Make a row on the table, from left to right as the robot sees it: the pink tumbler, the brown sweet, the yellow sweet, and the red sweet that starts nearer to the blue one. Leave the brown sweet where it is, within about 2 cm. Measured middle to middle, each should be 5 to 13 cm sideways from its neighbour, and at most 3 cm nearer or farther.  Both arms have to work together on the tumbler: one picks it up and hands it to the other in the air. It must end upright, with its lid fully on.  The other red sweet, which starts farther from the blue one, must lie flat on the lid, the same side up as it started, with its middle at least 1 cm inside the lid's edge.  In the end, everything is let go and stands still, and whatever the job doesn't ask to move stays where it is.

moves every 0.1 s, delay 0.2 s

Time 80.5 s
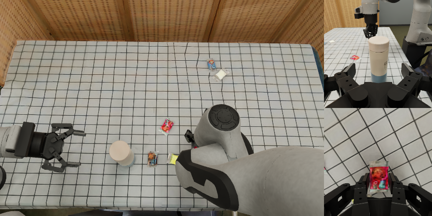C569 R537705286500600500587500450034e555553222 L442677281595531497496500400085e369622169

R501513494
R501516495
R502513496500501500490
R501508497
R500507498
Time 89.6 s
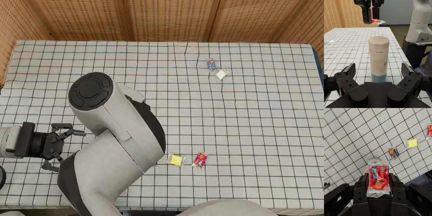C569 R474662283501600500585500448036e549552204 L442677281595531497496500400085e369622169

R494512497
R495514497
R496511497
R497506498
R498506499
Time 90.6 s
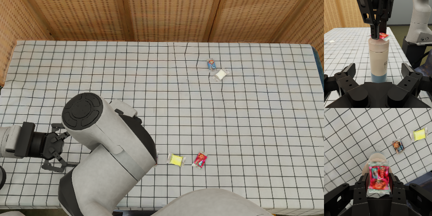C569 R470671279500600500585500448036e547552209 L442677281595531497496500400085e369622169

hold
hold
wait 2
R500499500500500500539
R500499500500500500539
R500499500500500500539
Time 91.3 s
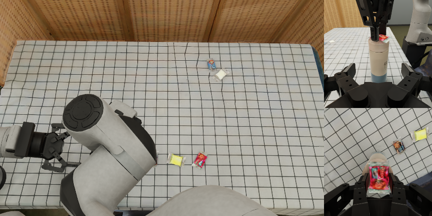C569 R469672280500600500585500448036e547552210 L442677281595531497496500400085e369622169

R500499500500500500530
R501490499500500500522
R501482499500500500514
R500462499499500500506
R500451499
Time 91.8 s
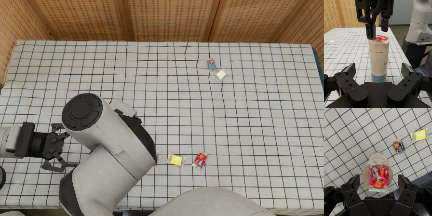C569 R469670280500600500585500448072e547552208 L442677281595531497496500400085e369622169

R500452499
R500464498
R500486498
R500496500
hold
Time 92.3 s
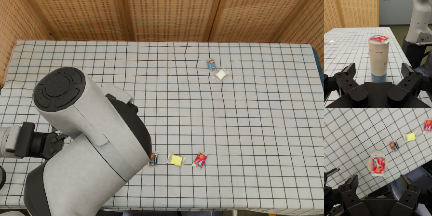C569 R469650280501600500585499448075e550552198 L442677281595531497496500400085e369622169

hold
hold
hold
hold
hold
hold
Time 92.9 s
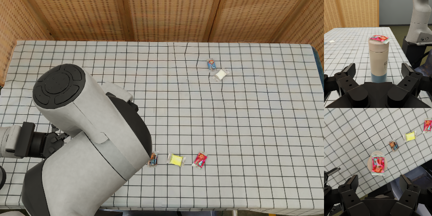C569 R470649280500600500585499448075e550552198 L442677281595531497496500400085e369622169

hold
hold
hold
hold
hold
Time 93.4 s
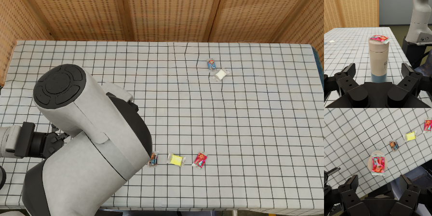C569 R470649280500600499585499448075e550552198 L442677281595531497496500400085e369622169

hold
hold
hold
hold
hold
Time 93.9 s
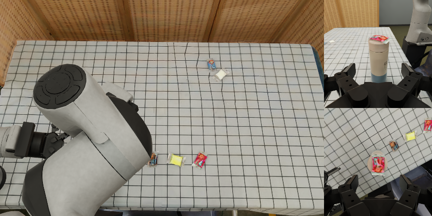C569 R470649280500600499585499448075e550552198 L442677281595531497496500400085e369622169

done
